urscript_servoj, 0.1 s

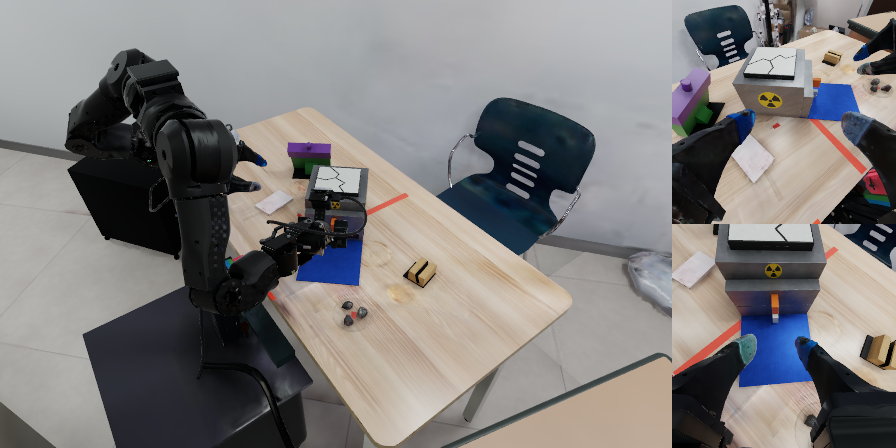R joints -15 32 -10 102 17 28 -24, 264 -100 131, 57 55 -61, 72 -69 5, 43. L joints 44 -33 -1 113 -14 -20 -8, 205 123 178, 77 -54 -33, -58 -81 -2, 93. Camera -124 -718 825, 41 61 -68, 83 -56 0
servoj([-0.2615, 0.5637, -0.1792, 1.7861, 0.3007, 0.4834, -0.4191]) # right
rq_move(138) # right
servoj([0.7756, -0.5757, -0.0107, 1.9745, -0.2465, -0.3447, -0.1404]) # left
rq_move(0) # left

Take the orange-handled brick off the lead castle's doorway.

servoj([-0.0031, 0.4650, -0.3140, 1.6120, 0.3136, 0.5305, -0.5920]) # right
rq_move(140) # right
servoj([0.7791, -0.5708, -0.0037, 1.9687, -0.2349, -0.3407, -0.1510]) # left
